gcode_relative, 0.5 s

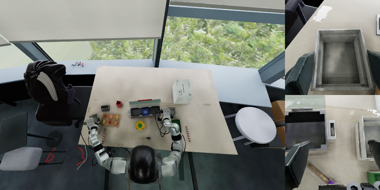R 361 -151 80, 73 5 -68, 8 -100 0, 81. L 307 417 31, 79 34 -51, 40 -92 0, 65. Camera 62 0 1050, 43 2 -90, 3 -100 -1

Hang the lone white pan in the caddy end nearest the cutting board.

T1 G91 G1 X-4.6 Y-57.6 Z-6.1 A0.4 B-0.9 C-1.0 S81.8
T2 G91 G1 X0.0 Y0.0 Z0.0 A0.0 B0.0 C0.0 S56.6
